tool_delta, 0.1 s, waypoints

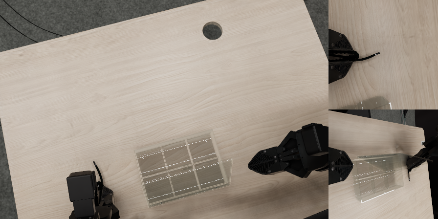R 184 844 123, -70 71 -13, -14 4 99, 0. L -144 939 67, -6 86 50, 99 0 13, 22. Camera 956, 0 96 27, 100 0 0

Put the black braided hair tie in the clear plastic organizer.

R509490490500500500500 L523497472493498508486
